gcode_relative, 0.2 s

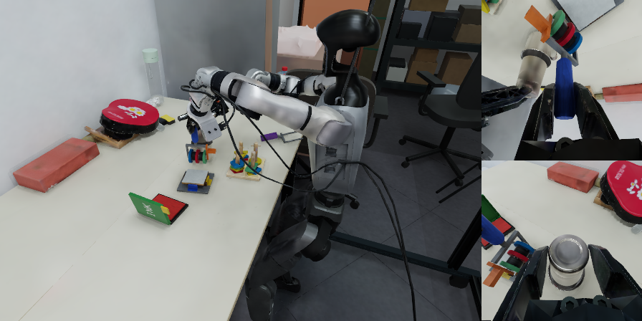R 428 -26 165, 71 49 -50, 57 -82 0, 47. L 394 84 181, 39 -32 -86, 51 85 -8, 20. Camera -16 792 627, 28 -77 -57, -94 -35 0

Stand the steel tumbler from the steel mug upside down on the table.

T1 G91 G1 X32.0 Y-14.5 Z21.4 A0.3 B-0.6 C-3.8 S26.4
T2 G91 G1 X0.0 Y0.0 Z0.0 A0.0 B0.0 C0.0 S7.7
